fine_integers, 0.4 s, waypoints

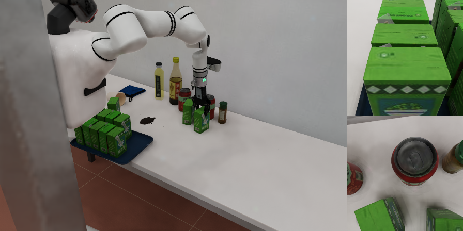R 465 -258 96, 13 -3 -99, -24 -97 0, 34. L 195 148 14, 0 -72 -69, -100 1 0, 0. Camera -659 -744 788, 75 42 -51, 49 -87 0
46451,-25825,9582,30957,-3774,2042,3436,19531,14784,1430,17398,-17561,7411,0

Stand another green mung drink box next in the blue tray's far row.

46450,-25872,10533,30972,-3779,2102,0,19542,14803,1447,17413,-17523,7418,0
